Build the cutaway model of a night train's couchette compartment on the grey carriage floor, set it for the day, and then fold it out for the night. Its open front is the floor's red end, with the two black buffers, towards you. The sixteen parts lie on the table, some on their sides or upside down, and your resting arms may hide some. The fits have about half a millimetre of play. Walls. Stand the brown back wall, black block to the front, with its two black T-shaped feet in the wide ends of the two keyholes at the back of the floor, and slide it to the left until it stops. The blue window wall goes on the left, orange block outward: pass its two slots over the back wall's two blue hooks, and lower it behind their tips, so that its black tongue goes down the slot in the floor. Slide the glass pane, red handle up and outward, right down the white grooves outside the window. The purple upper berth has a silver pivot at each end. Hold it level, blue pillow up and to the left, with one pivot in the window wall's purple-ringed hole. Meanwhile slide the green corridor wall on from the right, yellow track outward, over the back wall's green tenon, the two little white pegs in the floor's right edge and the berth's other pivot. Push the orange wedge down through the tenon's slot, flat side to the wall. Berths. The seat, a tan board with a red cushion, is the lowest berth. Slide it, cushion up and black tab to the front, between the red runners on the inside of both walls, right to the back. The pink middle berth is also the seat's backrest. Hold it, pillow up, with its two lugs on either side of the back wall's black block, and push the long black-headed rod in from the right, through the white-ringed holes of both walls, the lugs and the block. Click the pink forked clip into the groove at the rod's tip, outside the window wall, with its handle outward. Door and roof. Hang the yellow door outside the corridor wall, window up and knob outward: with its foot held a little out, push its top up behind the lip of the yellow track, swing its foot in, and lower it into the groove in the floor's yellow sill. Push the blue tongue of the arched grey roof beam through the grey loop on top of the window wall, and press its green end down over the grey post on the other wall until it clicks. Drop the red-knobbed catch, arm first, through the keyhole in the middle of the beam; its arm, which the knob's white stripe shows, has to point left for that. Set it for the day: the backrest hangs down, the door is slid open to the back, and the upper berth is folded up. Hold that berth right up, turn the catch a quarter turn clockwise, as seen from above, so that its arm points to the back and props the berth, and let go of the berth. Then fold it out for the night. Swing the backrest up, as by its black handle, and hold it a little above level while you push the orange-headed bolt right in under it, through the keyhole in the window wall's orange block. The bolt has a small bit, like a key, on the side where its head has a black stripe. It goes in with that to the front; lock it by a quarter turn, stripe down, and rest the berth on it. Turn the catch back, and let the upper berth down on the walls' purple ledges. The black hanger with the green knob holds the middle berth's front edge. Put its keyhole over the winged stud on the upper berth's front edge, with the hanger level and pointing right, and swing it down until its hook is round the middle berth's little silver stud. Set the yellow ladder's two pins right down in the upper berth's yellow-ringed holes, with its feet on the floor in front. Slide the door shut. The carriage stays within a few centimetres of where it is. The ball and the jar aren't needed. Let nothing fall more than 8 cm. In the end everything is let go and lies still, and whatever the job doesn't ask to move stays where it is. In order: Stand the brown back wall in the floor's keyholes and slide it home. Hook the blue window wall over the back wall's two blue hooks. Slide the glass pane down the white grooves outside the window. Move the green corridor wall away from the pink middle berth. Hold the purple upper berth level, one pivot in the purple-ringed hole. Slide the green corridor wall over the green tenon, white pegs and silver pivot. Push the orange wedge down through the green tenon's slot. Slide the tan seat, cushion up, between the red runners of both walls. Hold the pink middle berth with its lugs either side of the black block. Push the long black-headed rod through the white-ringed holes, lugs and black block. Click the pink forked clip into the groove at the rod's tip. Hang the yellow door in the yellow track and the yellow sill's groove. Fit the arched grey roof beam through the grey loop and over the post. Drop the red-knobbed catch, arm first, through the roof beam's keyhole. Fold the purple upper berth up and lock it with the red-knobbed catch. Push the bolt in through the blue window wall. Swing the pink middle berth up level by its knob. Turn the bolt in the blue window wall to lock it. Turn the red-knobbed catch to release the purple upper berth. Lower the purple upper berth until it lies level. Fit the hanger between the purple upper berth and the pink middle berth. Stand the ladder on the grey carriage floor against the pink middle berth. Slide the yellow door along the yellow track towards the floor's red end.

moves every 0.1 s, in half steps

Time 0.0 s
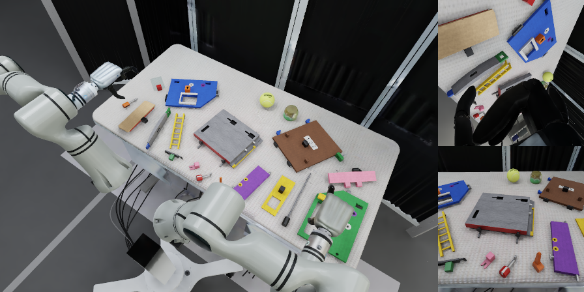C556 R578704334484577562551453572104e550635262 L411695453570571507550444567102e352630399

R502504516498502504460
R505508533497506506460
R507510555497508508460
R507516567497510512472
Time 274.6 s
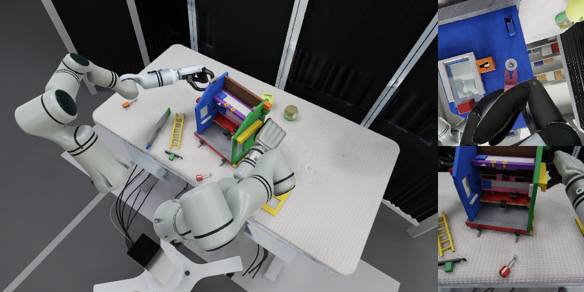C556 R539709411467555577561450562018e537656334 L490700454574526437568475569016e388644418

L509500491
L509500491
L509500491
L509498493
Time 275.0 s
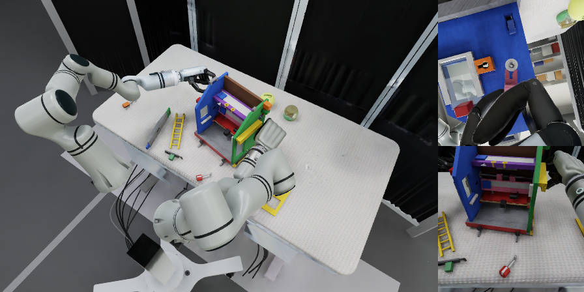C556 R539709411467555577561450562018e537656334 L492700452574526437568475569016e388645418

L509498493
L511500491
L509500491
L509500491
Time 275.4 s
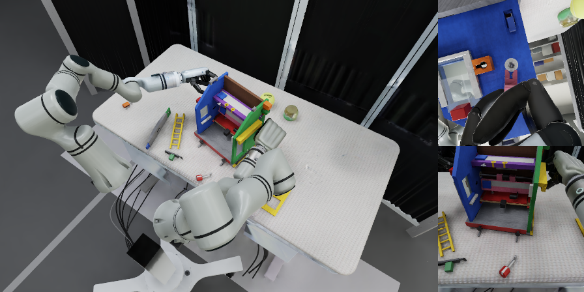C556 R539709411467555577561450562018e537656334 L493700450574526437568475569016e388646418

L509500491
L509500491
L509500493
L511502493
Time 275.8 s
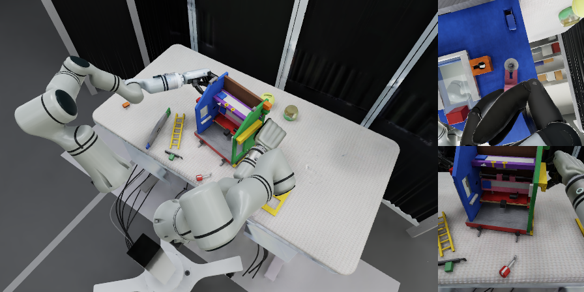C556 R539709411467555577561450562018e537656334 L495700448574526437568475569016e388647417

L509504495
L506506497
L504506500
L504508500
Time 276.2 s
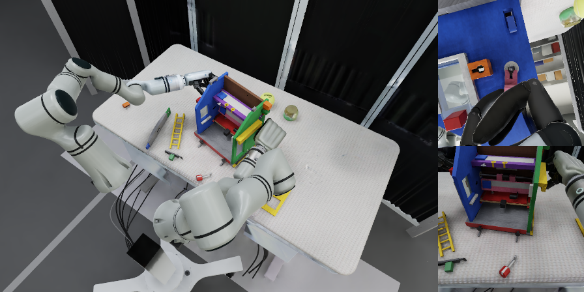C556 R539709411467555577561450562018e537656334 L496702448574525437567475569016e389648417

L502508502
L502508502
L500506502
L500504500
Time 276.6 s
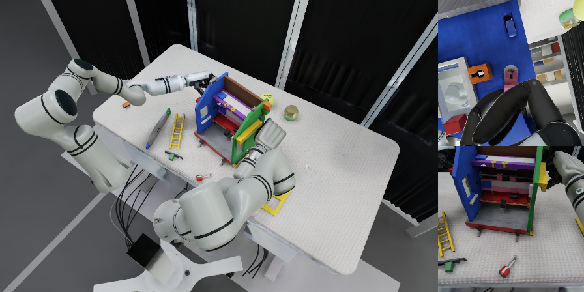C556 R539709411467555577561450562018e537656334 L496703448574525437567475569016e390649417

L500506502
L500506502
L502508502
L502508502
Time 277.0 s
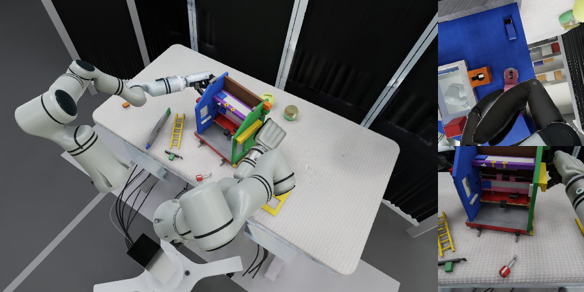C556 R539709411467555577561450562018e537656334 L497704449574525437567475569016e391650417

L502508502
L502506500
L500506500
L500500500
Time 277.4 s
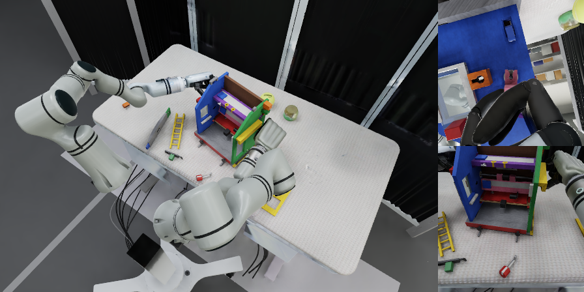C556 R539709411467555577561450562018e537656334 L497704449574525437567474569016e392650417

hold
hold
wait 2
L498502502
L498506504
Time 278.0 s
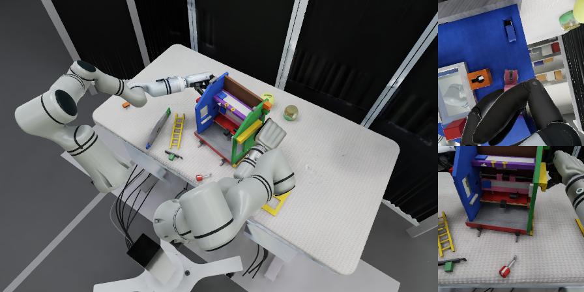C556 R539709411467555577561450562018e537656334 L497704449574525437568475569016e392650417

L498506504
L498504502
L498504502
L498504502
L498504502
L498504502
L498504502
L498504502
L498504502500498500520
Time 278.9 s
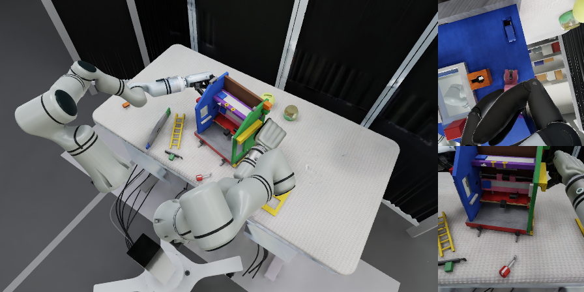C556 R539709411467555577561450562018e537656334 L497704449574525437568474569016e392650417

L498504502500498500520
L498504502498500500512
hold
hold
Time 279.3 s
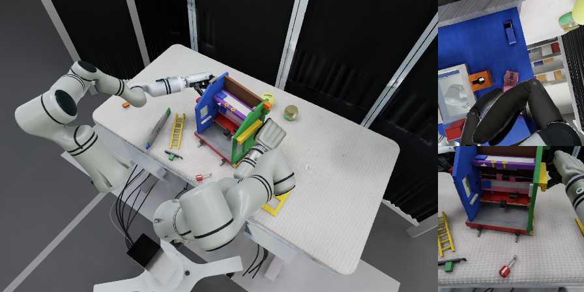C556 R539709411467555577561450562018e537656334 L497705449574525437568475569024e392650417

hold
hold
hold
hold
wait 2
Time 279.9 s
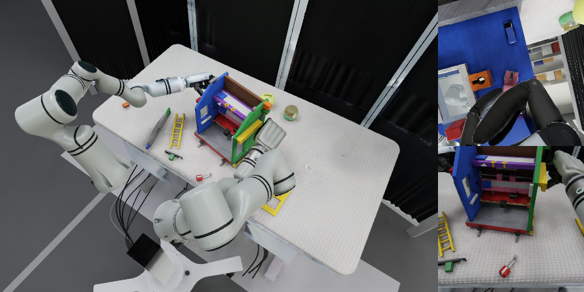C556 R539709411467555577561450562018e537656334 L497705449574525437567475569024e392650417

R500500500500502500520
R500500500500502500520
R500500500500502500514
R506502497498502498505
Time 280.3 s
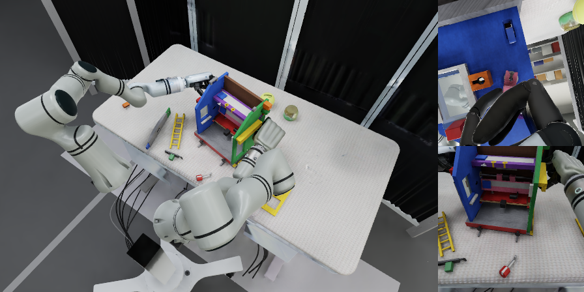C556 R538709411467555577561450562025e537656335 L497705449574525437568475569024e392650417

R506502497
R506502499
R504500500
hold
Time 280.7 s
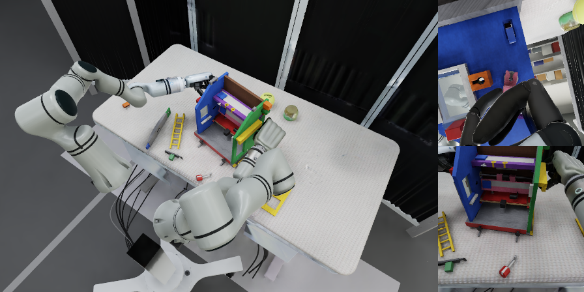C556 R538709411468555577561450562025e537656334 L497705449574525437568475569024e392650417

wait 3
R505494492 L496492502
R508490485 L490484503
R518486466498500502500 L476470518502496500500
R525484448495500506500 L465460531502492500500
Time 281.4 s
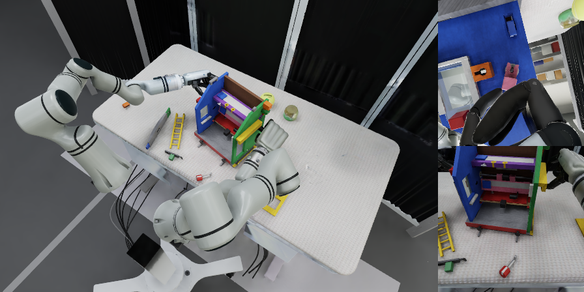C556 R540707406467556576561451562026e540653333 L494701450574525438567474570024e389648417

R534496441489502509500 L461466546502486500500
R536510439485502513500 L460478556504480502500
R536516443484502515500 L463484553502480502500
R536520443482500514510 L464486555502480500500
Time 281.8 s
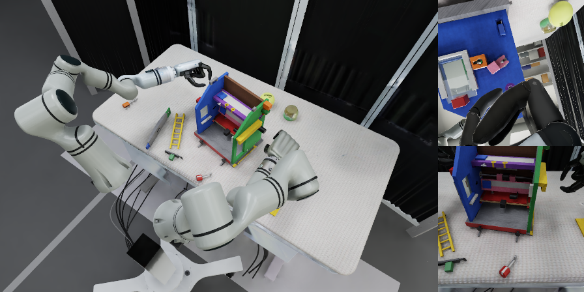C556 R547709394463560571566463566027e548646326 L486697460581527448558473577024e382645416

R536524441482500516510e537460453 L464488559504480500500
R536526439480502516506e535458451 L462490560502478500500
R524520458487502511500 L474492542502484500500e481512488
R522518458489498511500 L476492538502486500500e483514486
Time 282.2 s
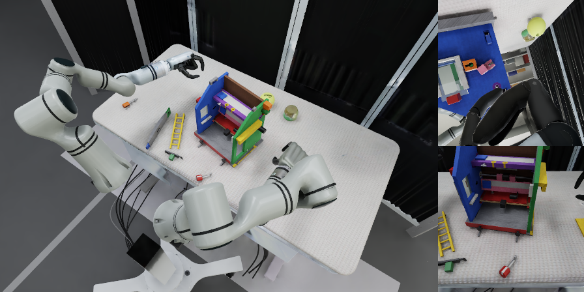C556 R554713384457564564569477569032e554638319 L480695471587529460548471583024e379646415

R523524446484496515500 L474494544502484500500
R533528435482496514500 L467492553502480500500
R518520458489496511500 L476496536500486500500
R515522455491492509500 L486496523498490498500
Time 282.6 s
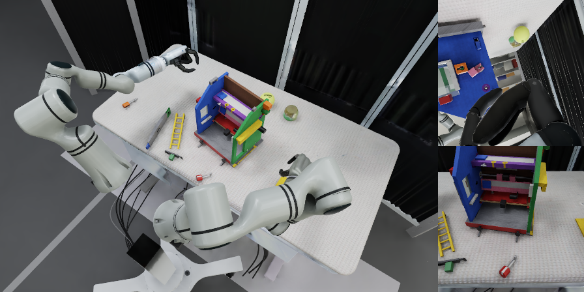C556 R558717374449565557568490573032e557631312 L475694479590530470539470587024e377648413

R509526449495488512500 L488498519500492500500
R514530441493488509500 L488496521500492500500
R506522456495488508500 L490498515
R503522468495490506500 L493498507
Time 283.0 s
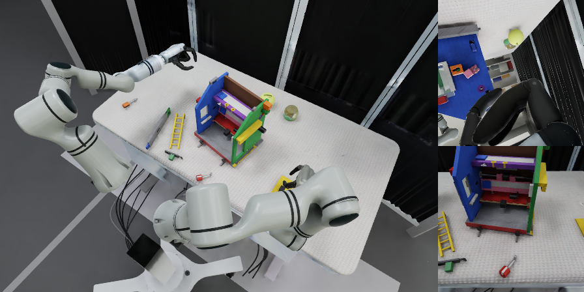C556 R561722365440563550562496578032e559630306 L473694482592530473536470589024e377648413

R499524474497492506500 L498500504
R496524478497494506500
R494520481498494504500
R495516485500494504500
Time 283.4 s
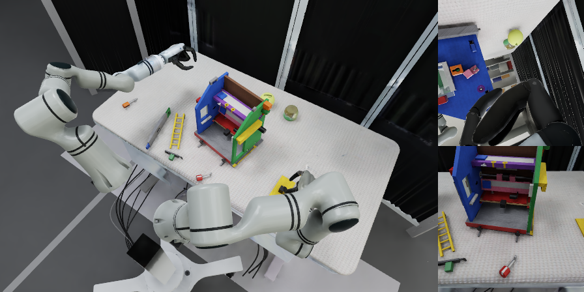C556 R561725362437562548559498581032e559632305 L473694482592530473536470589024e377648413

R495514487
R495516491
R492516495
R492514497
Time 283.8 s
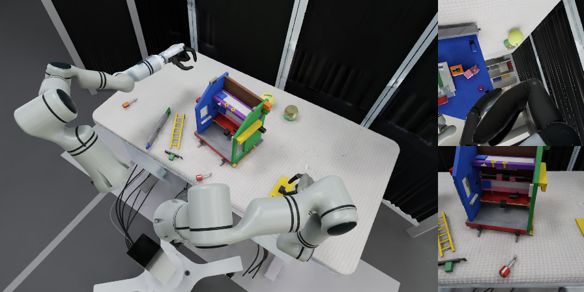C556 R560728361436561547558499581032e559634304 L473694482591530473536470589024e377648413

R494510499500498502500
R498506500
R498504498
R496504498
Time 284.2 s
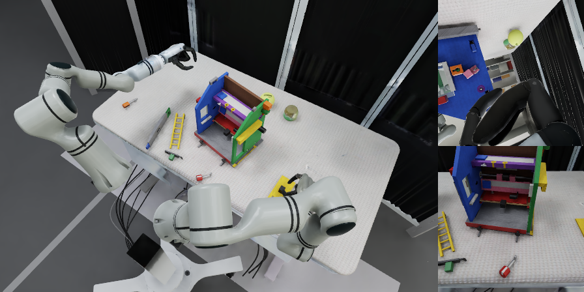C556 R560729361436561546558499582032e559635304 L473694482591530473536470589024e377648413

R496502498
R496502498
R498502498
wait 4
R496514504
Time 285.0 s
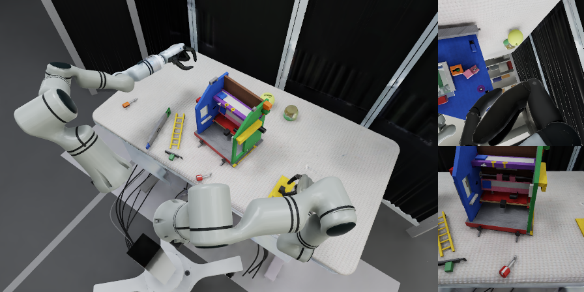C556 R559730361435561546557499582032e558636304 L473694482591530473536470589024e377648413

R491524505
R491524507
R498512504
R498510504
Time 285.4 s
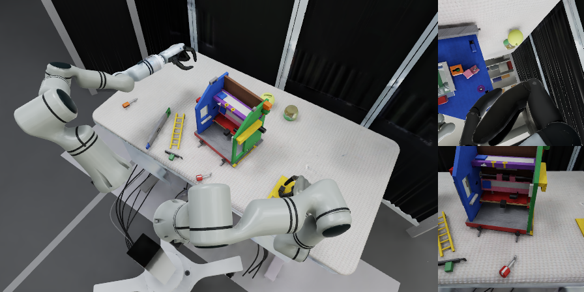C556 R558734362435560546557500582032e558640305 L473694482591530473536470589024e377648413

R500512504
R497512506
R500512504
R498512504
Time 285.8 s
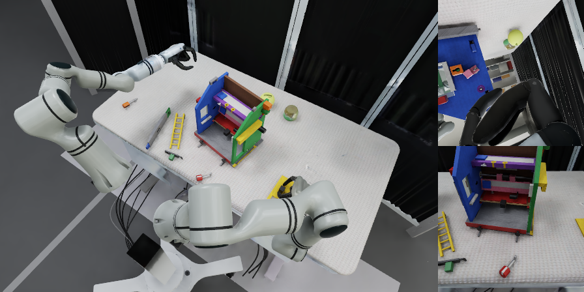C556 R557736362435561546557500582032e557642305 L473694482591530473536470589024e377648413

R498512504
R500508502
hold
hold
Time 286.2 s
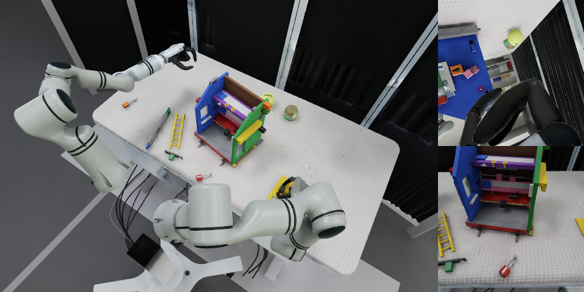C556 R557737362435561546557500582032e557644305 L473694482591530473536470589024e377648413

R502500502500500500464
R502500502500500500464
R502498502500500500486
R500498502500500500486
R500498502500500500486
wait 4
R500490500
